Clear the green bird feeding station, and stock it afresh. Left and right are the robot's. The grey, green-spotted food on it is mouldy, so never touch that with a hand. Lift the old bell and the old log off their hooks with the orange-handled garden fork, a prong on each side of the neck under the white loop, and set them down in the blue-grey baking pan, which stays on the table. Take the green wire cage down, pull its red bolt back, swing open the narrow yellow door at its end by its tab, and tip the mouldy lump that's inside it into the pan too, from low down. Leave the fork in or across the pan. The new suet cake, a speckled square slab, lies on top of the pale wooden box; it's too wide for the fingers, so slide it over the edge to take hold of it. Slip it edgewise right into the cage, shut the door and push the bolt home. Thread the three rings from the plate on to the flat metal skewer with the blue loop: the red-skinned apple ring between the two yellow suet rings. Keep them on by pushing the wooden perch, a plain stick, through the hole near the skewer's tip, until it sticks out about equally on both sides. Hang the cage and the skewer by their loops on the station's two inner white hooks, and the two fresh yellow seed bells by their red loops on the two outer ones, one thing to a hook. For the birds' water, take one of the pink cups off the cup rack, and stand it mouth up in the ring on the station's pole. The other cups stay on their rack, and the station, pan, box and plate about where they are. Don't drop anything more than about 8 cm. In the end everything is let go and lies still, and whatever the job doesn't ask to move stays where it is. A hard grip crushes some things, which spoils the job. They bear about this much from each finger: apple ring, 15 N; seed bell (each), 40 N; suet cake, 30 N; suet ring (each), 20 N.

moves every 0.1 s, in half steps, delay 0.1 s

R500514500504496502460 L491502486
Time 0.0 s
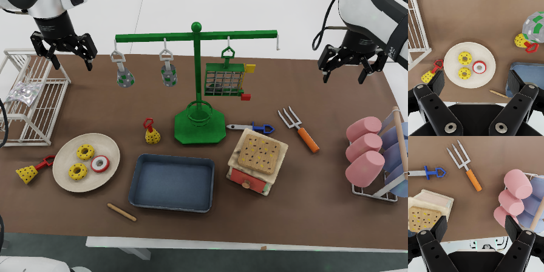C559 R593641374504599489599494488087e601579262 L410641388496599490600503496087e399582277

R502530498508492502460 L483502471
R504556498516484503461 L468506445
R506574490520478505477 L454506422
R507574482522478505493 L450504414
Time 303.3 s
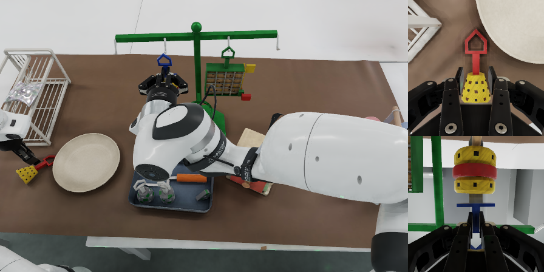C559 R474641390500519598400502499012e571588272 L359702350500600500573500432038e373584243

R500496496
R500496496
R500496496
R500496496
R502496498
R502496498
R504496500
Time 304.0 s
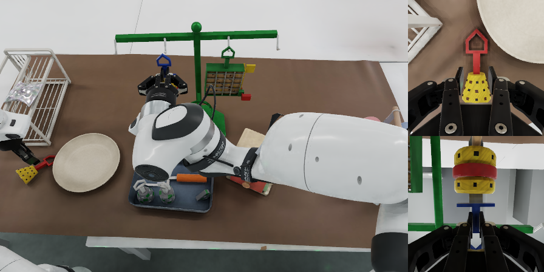C559 R473641389499519598400502499012e571588272 L359702350500600500574500432038e373584243

R504496500
R504498500
R504498498
hold
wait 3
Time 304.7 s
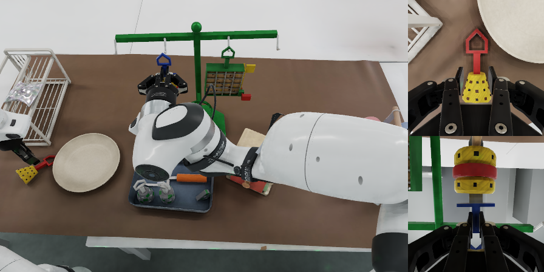C559 R473640390499518598400502499012e572588272 L359702350500600500574500432038e373584243

R504502498
R502502502
R502502508
R503502518
R501502526
R498504534498500502490
R492504538
R488506541
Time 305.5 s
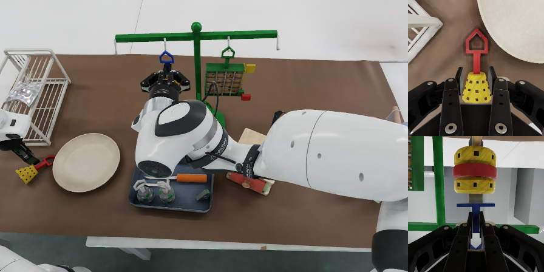C559 R475640392500518598400502500012e572588272 L359702350500600500574500432038e373584243

R484510541
R480514541
R478518539
R478518537
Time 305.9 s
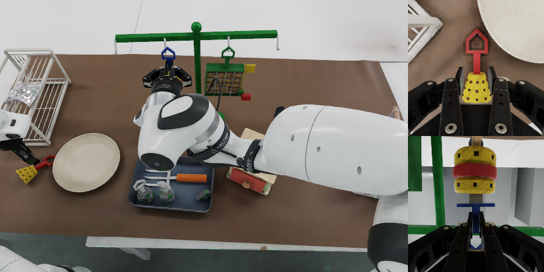C559 R476640395500518598400501500012e572588274 L359702350500600500574500432038e373584243

R480518535
R481516531
R481514527
R481510523
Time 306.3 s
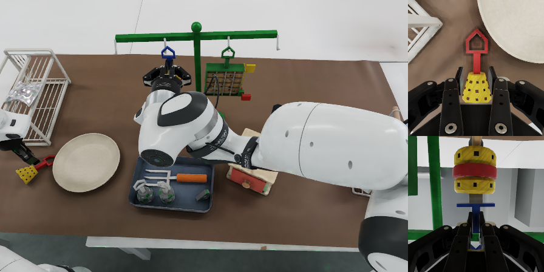C559 R476642398500519598400501500012e570589276 L359702350500600500574500432038e373584243

R483510519
R483510517
R483512517
R483516517
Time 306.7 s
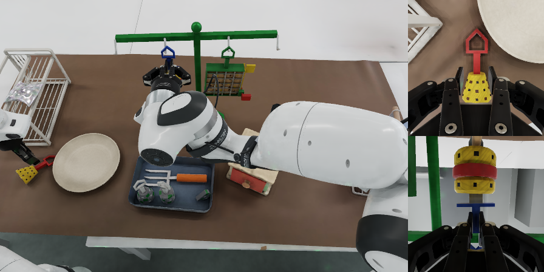C559 R475642399500519598400501500012e570590276 L359702350500600500574500432038e373584243

R485518515
R486520511
R488518509
R488516507
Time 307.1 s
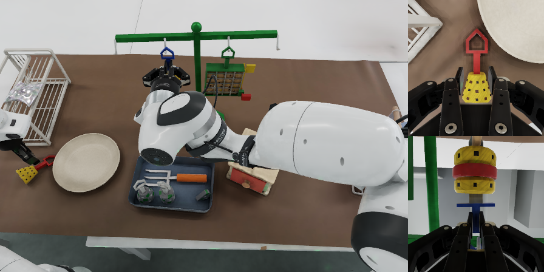C559 R475644400500519598400502499012e569591277 L359702350500600500574500432038e373584243

R490516506
R490516506
R490514506
R490514506
R492514506
R492514506
R492512504
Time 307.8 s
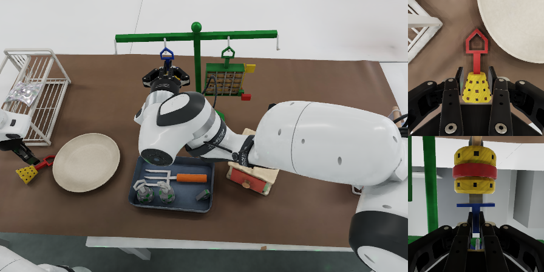C559 R474645400499519598400502499012e569591278 L359702350500600500574500432038e373584243

R494510502
R494506500
hold
hold
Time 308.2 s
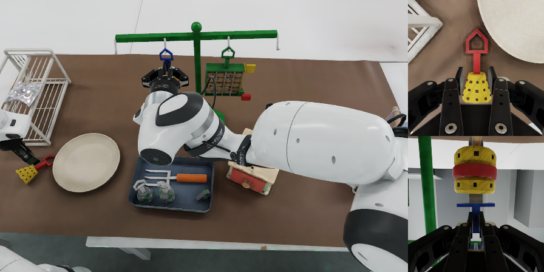C559 R473646401499519598400501499012e568592278 L359702350500600500574500432038e373584243

hold
hold
R500500498498500500524
R500500498498500500524
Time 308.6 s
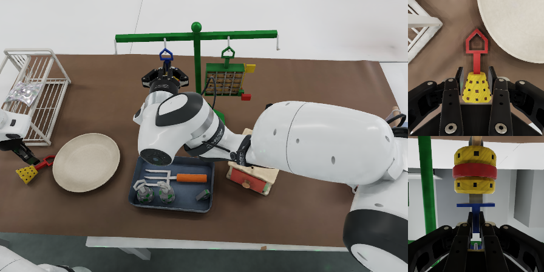C559 R473646401499519598400501499012e568592278 L359702350500600500574500432038e373584243

R500500498498500500524
R500500498498500500514
hold
hold
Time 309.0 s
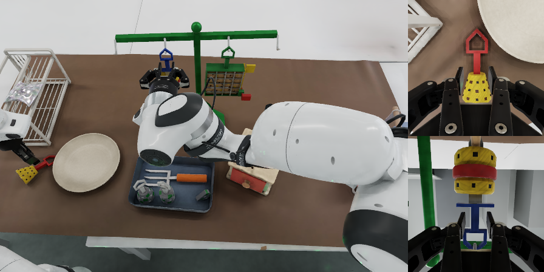C559 R473646400499519598400501499036e567592278 L359702350500600500574500432038e373584243

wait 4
R504502500
R504500500
hold
hold
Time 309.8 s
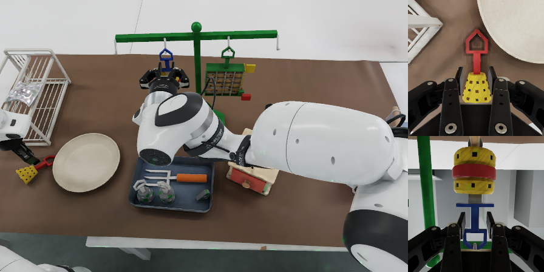C559 R473646400499519598400500499036e568592278 L359702350500600500573500432038e373584243

R504498492
R503496484
R502492462
R503486440
R502496416498494496500
R507508398498490494500
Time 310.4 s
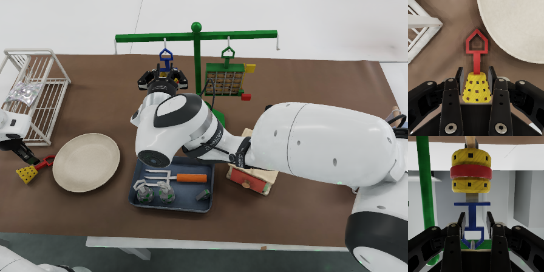C559 R471646398498520598400499498036e568591277 L359702350500600500573500432038e373584243

R509534399494480492500
R512558409492472492500
R515554433492474494500
R514562447494470494500
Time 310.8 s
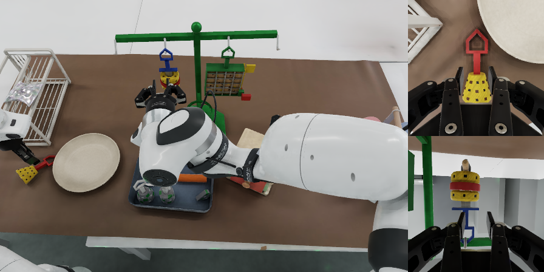C559 R469651385489526596401502488036e571588273 L359702350500600500573500432038e373584243

R508570456492466496500
R506566464494468498500
R506572462492466496500
R504576460490464496500
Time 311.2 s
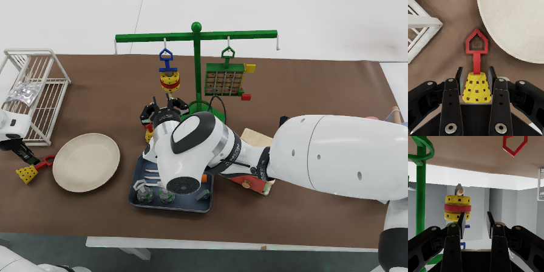C559 R468661380475532591404503472036e574587272 L359702350500600500573500432038e373584243

R502568460492466496500
R502574460490466496500
R498582460490464496500
R496578464490468498500
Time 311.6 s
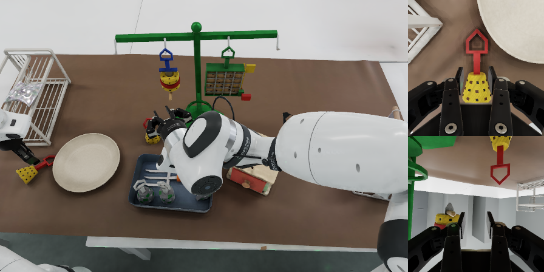C559 R467671375459538583411504455036e575587274 L359702350500600500573500432038e373584243

R495584468488468497500
R489584472488470497500
R485576475488470497500
R481552485492480500500
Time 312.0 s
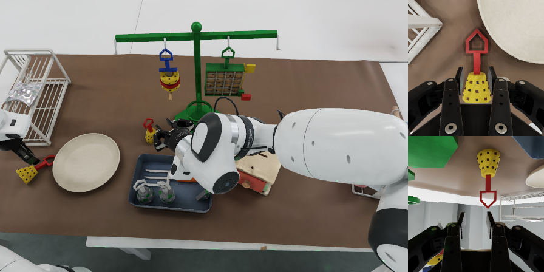C559 R467682370448544573419503441036e574588276 L359702350500600500573500432038e373584243

R476544495494484500500
R472538501496486502500
R470536501496486502500
R472534503496488502500
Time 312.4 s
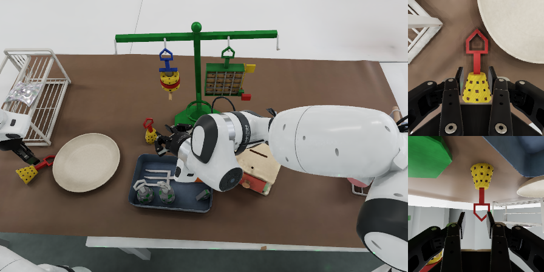C559 R465688369443546568424502435036e572590280 L359702350500600500574500432038e373584243

R476532505496490502500
R476526507496492502500
R478522507498494502500
R476518509e500520534
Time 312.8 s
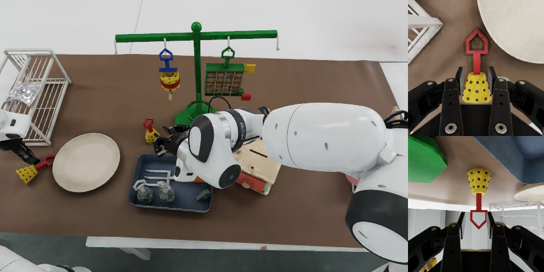C559 R463692370441547566426501433036e571593283 L359702350500600500574500432038e373584243

R476516509e502520534
R482514509
R488512509
R490510504
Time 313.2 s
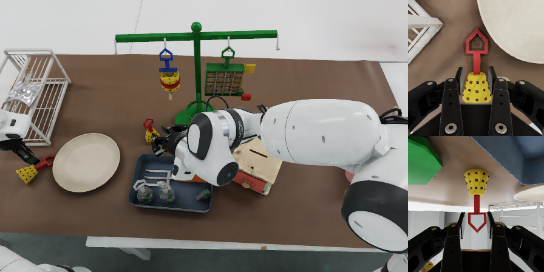C559 R461693371440548565426499433036e571594286 L359702350500600500574500432038e373584243

R488506501
R488506499
R490506498
R492506500
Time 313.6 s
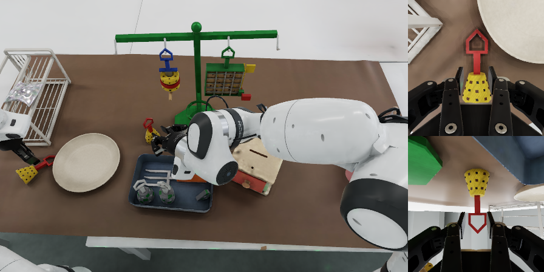C559 R461694371440548565426499432036e571595287 L359702350500600500574500432038e373584243

R494506502
R498502504
hold
hold
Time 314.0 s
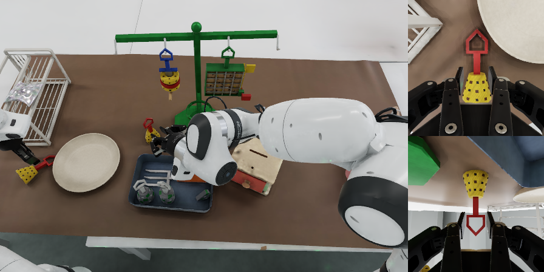C559 R460695371440547564427500431036e571595288 L359702350500600500574500432038e373584243

hold
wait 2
R494504504
R488508511
R479516523
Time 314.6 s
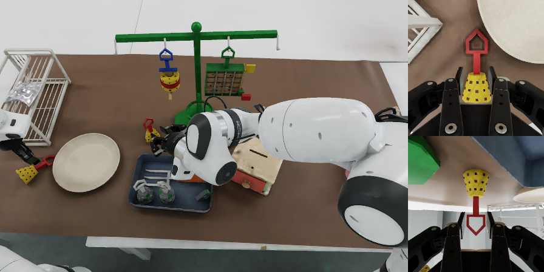C559 R460694371439547564427501431036e570596288 L359702350500600500574500432038e373584243

R473522529
R471526531
R477524523e490530535
R479522519e493528532
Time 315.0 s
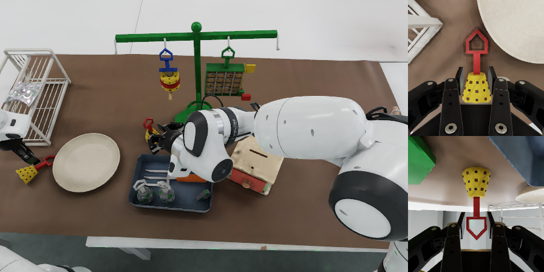C559 R457696375439546565427500431036e569598291 L359702350500600500574500432038e373584243

R483518517
R485514517
R487514517
R485512515
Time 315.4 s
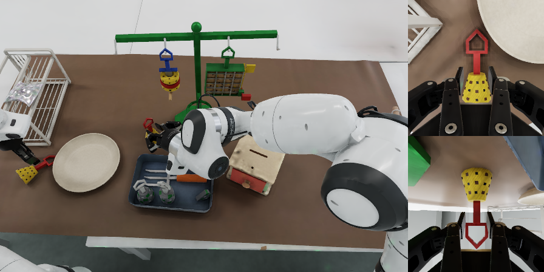C559 R455698377439546564428500431036e568601295 L359702350500600500574500432038e373584243

R485514513
R486514511
R488512507
R492510502e501512514
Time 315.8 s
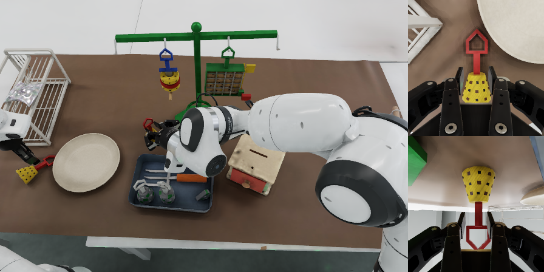C559 R453699380439546565428501431036e567603296 L359702350500600500574500432038e373584243

R494508498e503508512
R496506498
R500506500
R500506500
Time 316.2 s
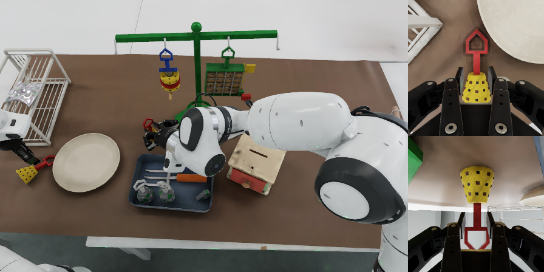C559 R452700380438546564428501431036e567604298 L359702350500600500574500432038e373584243

R498506498
R498504498
hold
hold
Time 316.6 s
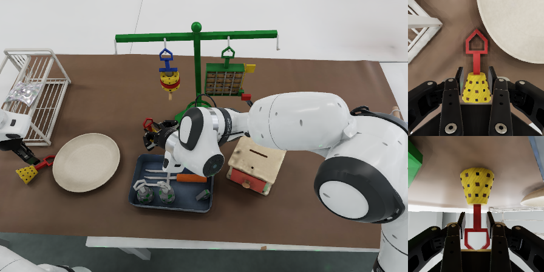C559 R452700380439547565427500431036e567605298 L359702350500600500574500432038e373584243

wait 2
R500502500
hold
R498502500
R496504502
R496504502
R496504502
R496504500498500500464
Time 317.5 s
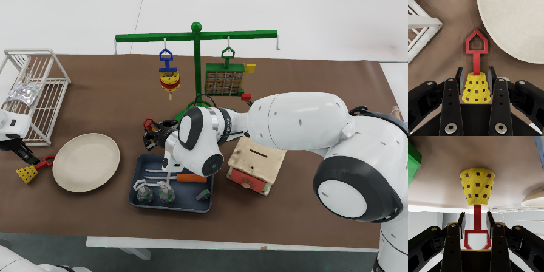C559 R452701380440547565427500432036e567605298 L359702350500600500574500432038e373584243

R498502500498500500464e506504508
R498500498498500500465e506504508
R500500500500500500481
R500500502500500500488
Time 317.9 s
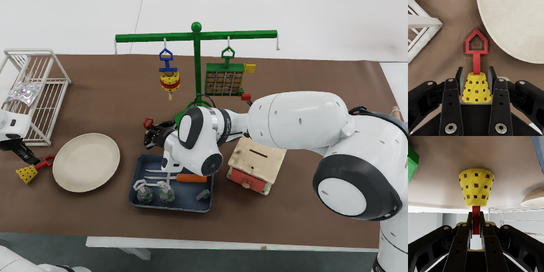C559 R452701380440547564427500432013e568606299 L359702350500600500574500432038e373584243

R500500500500500500488
R500500500500500500488
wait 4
R500494498
R500486500
R500464500
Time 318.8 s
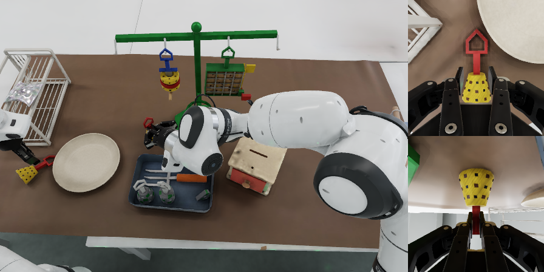C559 R452701380440547564427500432013e568606300 L359702350500600500574500432038e373584243

R500440500
R502418500
R508400498
R512408497
